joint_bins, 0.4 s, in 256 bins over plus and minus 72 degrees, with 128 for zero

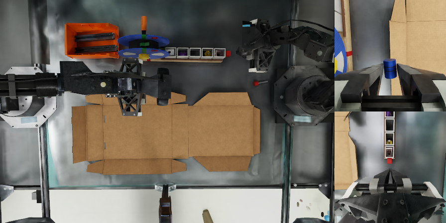R joints -46 -15 58 34 33 -73, 143 -244 63, 1 42 -91, 100 0 1, 0. L joints 3 2 20 0 54 4, 19 72 130, -1 -23 -97, -100 2 0, 19. Camera -22 5 864, -3 -1 -100, 0 -100 1

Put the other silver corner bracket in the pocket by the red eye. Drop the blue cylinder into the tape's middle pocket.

115 123 135 156 131 94 0 128 142 107 128 135 128 0
